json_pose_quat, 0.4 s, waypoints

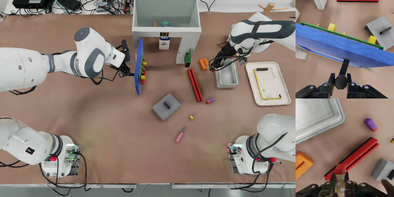R 452 -347 136, -22 42 -88, -88 30 36, 17. L 380 139 210, 8 -38 -92, -97 -23 1, 23. Camera -89 21 1043, 35 1 -94, 0 -100 -1
{"right": {"position": [0.452, -0.347, 0.136], "rotation": [0.028, -0.538, 0.806, 0.244], "gripper": 0.017}, "left": {"position": [0.380, 0.139, 0.210], "rotation": [0.127, 0.771, -0.606, 0.151], "gripper": 0.023}}

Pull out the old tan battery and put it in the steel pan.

{"right": {"position": [0.468, -0.472, 0.121], "rotation": [0.001, -0.685, 0.728, 0.021], "gripper": 0.000}, "left": {"gripper": 0.000}}
